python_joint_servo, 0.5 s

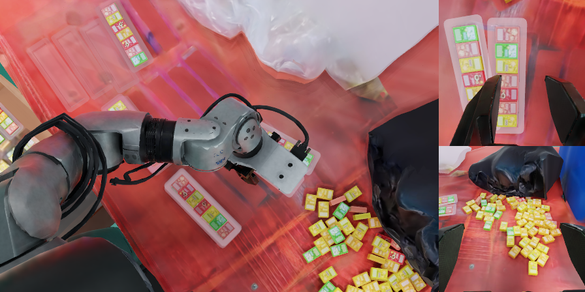R joints 46 -16 12 -47 4 1 6, 166 -139 171, 93 18 -32, 19 -98 2, 82. L joints -43 30 -33 5 20 55 -64, 290 92 48, 14 -34 -93, -93 -37 -1, 38. Camera 165 7 933, 10 17 -98, 87 -50 0
right.servo_j([0.800, -0.278, 0.207, -0.815, 0.063, 0.010, 0.096])
right.gripper.move(0.082)
left.servo_j([-0.749, 0.526, -0.578, 0.089, 0.342, 0.960, -1.109])
left.gripper.move(0.038)

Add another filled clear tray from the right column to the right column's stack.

left.servo_j([-0.834, 0.456, -0.545, 0.307, 0.308, 0.847, -1.072])
left.gripper.move(0.037)
